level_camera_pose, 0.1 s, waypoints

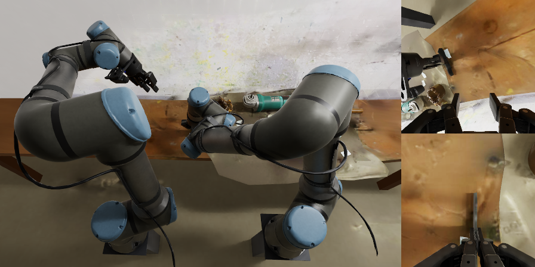R -42 933 597, -7 98 18, 99 9 -6, 5. L -225 749 691, 42 90 -7, -82 41 40, 51. Camera 953, -1 85 53, 100 1 0
R490733399493598518599509494005 L444687423542590493418541540051

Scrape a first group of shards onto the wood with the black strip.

R489731399493598518599509494000 L444687423542590493418541540050
